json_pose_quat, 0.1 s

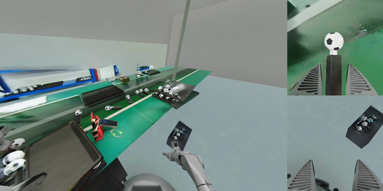R 424 -223 -233, 48 1 -87, 0 -100 -1, 119. L 312 905 31, 18 43 -89, 42 -85 -32, 75. Base. Camera 44 23 621, 87 0 -50, 0 -100 0
{"right": {"position": [0.424, -0.223, -0.233], "rotation": [0.006, -0.968, 0.001, -0.250], "gripper": 0.119}, "left": {"position": [0.312, 0.905, 0.031], "rotation": [0.198, -0.951, -0.195, -0.133], "gripper": 0.075}, "base": [0.000, 0.000, 0.000]}

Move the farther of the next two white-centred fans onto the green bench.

{"left": {"position": [0.312, 0.906, 0.031], "rotation": [0.198, -0.951, -0.194, -0.134], "gripper": 0.076}}
